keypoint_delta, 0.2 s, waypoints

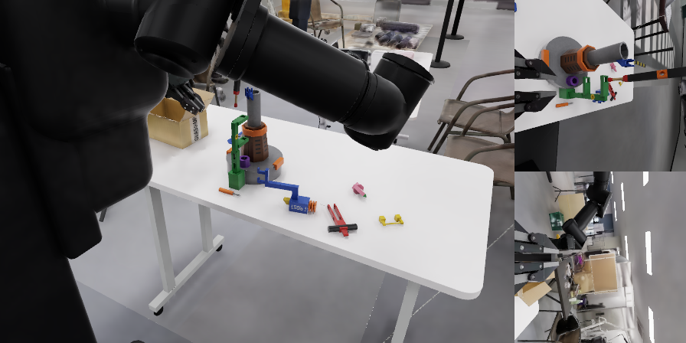R -32 225 994, -77 -7 63, 62 10 78, 12. L -178 423 1049, 69 58 -42, -51 -1 -86, 17. Camera 631, 0 52 85, 100 1 0

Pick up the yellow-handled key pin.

R508498504495511492477506475 L504527500491504497488508489
